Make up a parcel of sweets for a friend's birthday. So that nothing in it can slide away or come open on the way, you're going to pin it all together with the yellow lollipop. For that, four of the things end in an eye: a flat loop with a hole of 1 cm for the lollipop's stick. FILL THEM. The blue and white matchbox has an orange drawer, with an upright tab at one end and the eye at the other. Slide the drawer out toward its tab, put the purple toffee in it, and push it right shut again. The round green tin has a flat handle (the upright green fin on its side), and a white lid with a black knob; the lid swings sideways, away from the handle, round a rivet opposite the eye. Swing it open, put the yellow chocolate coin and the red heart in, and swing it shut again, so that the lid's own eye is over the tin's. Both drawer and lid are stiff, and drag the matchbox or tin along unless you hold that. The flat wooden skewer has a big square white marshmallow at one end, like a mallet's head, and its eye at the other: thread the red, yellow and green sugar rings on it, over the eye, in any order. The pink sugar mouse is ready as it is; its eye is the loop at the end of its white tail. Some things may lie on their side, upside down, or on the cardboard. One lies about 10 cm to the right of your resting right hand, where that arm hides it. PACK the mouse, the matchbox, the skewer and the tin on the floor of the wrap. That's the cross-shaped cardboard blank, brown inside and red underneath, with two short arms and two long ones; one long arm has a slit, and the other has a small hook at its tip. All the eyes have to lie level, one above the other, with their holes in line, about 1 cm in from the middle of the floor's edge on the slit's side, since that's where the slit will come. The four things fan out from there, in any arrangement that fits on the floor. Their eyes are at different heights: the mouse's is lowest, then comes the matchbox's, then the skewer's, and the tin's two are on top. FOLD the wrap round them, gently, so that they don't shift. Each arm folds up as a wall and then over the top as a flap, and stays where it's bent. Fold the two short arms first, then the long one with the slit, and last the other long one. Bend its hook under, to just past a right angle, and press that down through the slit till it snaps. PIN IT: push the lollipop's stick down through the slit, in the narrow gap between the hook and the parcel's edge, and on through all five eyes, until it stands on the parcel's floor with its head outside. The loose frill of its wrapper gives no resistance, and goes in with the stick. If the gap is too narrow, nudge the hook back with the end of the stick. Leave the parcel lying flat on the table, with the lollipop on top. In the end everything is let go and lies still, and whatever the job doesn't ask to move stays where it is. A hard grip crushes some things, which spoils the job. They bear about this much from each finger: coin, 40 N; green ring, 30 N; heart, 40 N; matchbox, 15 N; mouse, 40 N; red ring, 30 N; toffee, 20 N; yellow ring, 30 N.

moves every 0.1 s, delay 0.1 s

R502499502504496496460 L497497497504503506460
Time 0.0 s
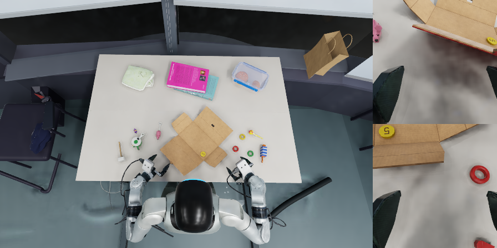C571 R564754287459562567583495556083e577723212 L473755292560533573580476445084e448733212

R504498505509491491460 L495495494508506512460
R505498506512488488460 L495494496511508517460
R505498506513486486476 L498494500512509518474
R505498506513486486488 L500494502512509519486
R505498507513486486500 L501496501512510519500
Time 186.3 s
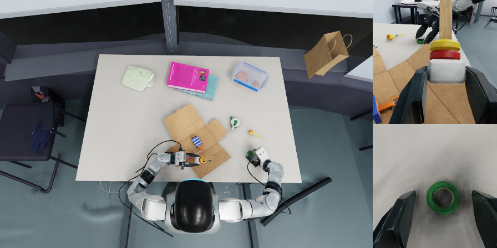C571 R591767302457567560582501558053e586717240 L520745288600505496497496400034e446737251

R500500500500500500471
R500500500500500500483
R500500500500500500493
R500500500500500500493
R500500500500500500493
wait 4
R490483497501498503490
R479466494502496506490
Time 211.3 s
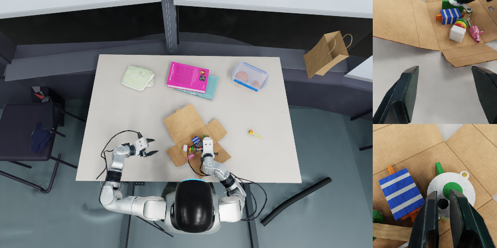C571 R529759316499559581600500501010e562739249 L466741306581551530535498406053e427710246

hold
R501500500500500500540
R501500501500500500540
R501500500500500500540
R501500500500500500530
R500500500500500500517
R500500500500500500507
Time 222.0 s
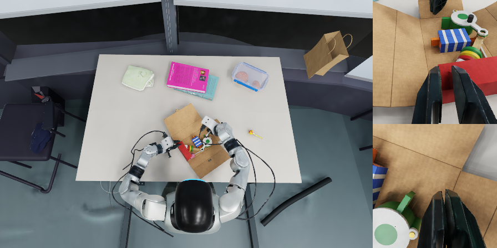C571 R533761334464589528562500579000e560708280 L496756314585539536539499408011e439729254

R525472512511513511500 L500506500
R518484511509510509500 L500505499
R520486514510510509500 L500506499
R525488516511511510500 L500505500
R524489514510510509500 L500505500
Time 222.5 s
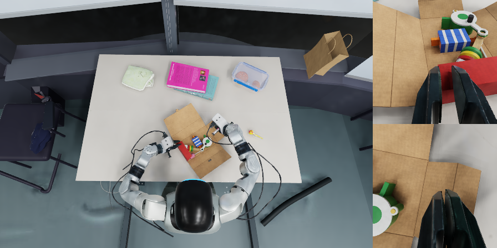C571 R544755336462582544574498567000e570707275 L496756314585539536539499408011e439729254

R525488516511511509500 L500506499
R530489517512513510500 L500505499
R527490515510511508500 L500505500
R528493516511512509500 L500506500
R531498516513513509500 L500506499
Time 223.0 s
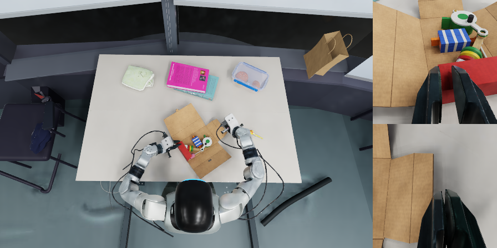C571 R556755341463572559584499554000e574711270 L496756314585539536539499408011e439729254

R526499513511511508500 L500505499
R514508511509508506500 L500505500
R507520509507506505500 L500505500
R506526506506506505500 L500506499
R502513500505504502500 L500506499
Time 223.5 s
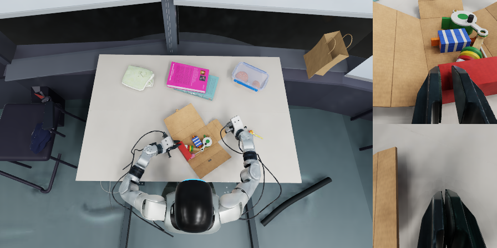C571 R563763344466562571591502542000e573716268 L496756314585539536539499408011e439729254

R496501495504502501500 L500505500
R487494493 L500506499
R482491494 L500506499
R484484494 L500505499
R485477493 L500506499
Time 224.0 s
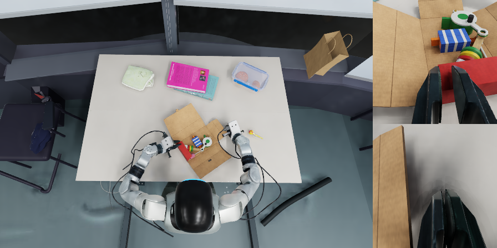C571 R560766341468560573592500540000e574720264 L496756314585539536539499408011e439729254

R482474492e510499489 L500505500
R480475491e508500490 L500505499
R480476491 L500506499
R479476491 L500505499
R479477490 L500505499
